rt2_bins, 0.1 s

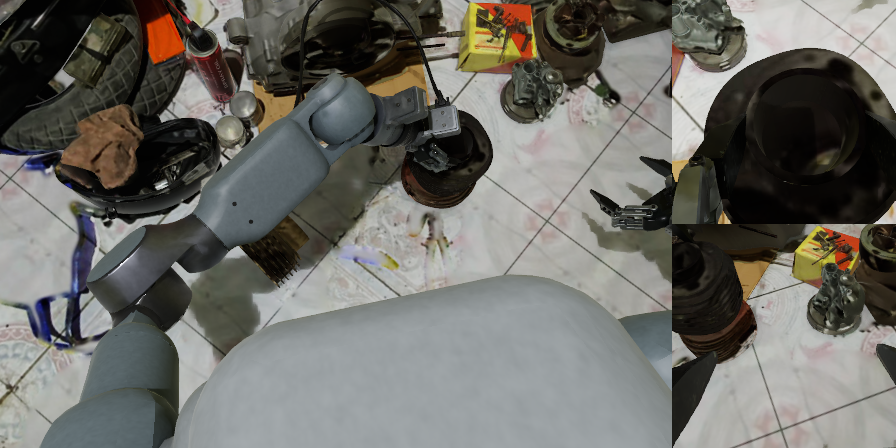R 252 -467 270, 73 28 -62, 36 -93 0, 101. L 374 -249 193, -7 -70 -71, -100 10 1, 68. Camera 107 22 1186, 17 -3 -99, -20 -98 0

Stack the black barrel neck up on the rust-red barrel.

0 128 128 128 128 128 128 0 128 128 128 128 128 128 168
